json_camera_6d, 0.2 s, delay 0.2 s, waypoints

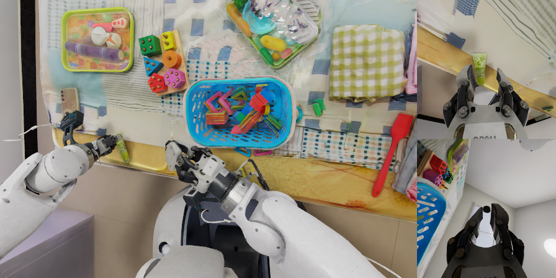R -75 15 509, -80 -57 19, -53 52 -67, 15. L -301 3 782, 20 -29 94, 84 -44 -32, 47. Camera 701, -31 11 -95
{"right": {"position": [-0.075, 0.015, 0.509], "rotation": [-0.282, 0.637, 0.718, -0.535, 0.517, -0.669], "gripper": 0.015}, "left": {"position": [-0.301, 0.003, 0.782], "rotation": [-0.508, -0.847, -0.157, 0.838, -0.443, -0.318], "gripper": 0.047}}

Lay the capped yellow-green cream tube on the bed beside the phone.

{"right": {"position": [-0.075, 0.015, 0.509], "rotation": [-0.285, 0.642, 0.712, -0.532, 0.512, -0.675], "gripper": 0.000}, "left": {"position": [-0.299, 0.034, 0.796], "rotation": [-0.472, -0.865, -0.170, 0.857, -0.404, -0.320], "gripper": 0.048}}
